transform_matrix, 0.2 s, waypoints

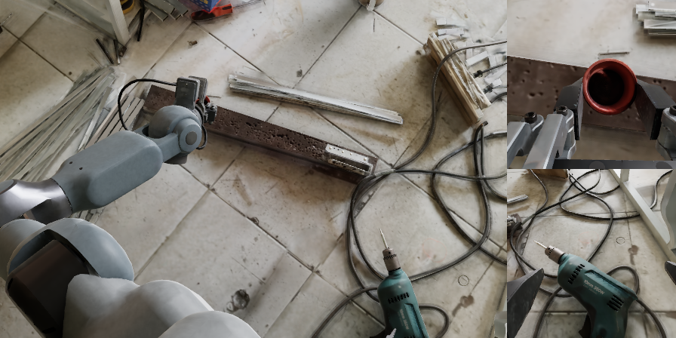R 301 -205 229, 80 14 -58, 16 -99 -3, 101. L 380 471 65, 41 29 -87, 57 -82 0, 39. Camera 110 35 1441, 17 17 -97, 70 -71 0
right matrix: 0.574 0.158 0.803 0.301 0.071 -0.987 0.144 -0.205 0.816 -0.026 -0.578 0.229; gripper: 0.101
left matrix: 0.711 0.571 0.410 0.380 0.494 -0.821 0.285 0.471 0.500 0.000 -0.866 0.065; gripper: 0.039

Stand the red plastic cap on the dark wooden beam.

left matrix: 0.711 0.570 0.411 0.376 0.493 -0.821 0.287 0.469 0.501 -0.001 -0.865 0.053; gripper: 0.033
